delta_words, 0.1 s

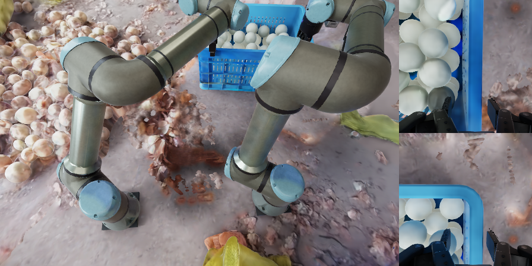R 416 660 762, 0 100 0, -9 0 -100, 53. L 48 664 793, 0 100 -2, -10 -2 -99, 53. Camera 923, -1 87 49, 100 2 0

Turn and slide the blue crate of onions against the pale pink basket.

R right 1 down 2 away 4 close 1 L away 4 tipaway 0 close 1
